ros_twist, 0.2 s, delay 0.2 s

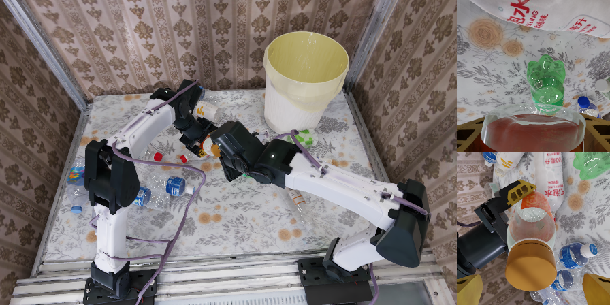R 285 -8 247, 64 35 -68, -62 -28 -73, 74. L 387 33 133, -1 -44 -90, 68 -66 32, 54. Camera -117 -11 860, 54 -2 -84, -7 -100 -2

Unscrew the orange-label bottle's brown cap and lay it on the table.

right_twist: {linear: {x: 0.023, y: 0.017, z: -0.020}, angular: {x: -0.04, y: 0.04, z: 0.00}}
right_gripper: {position: 0.073}
left_twist: {linear: {x: 0.000, y: 0.000, z: 0.000}, angular: {x: 0.00, y: 0.00, z: 0.00}}
left_gripper: {position: 0.014}
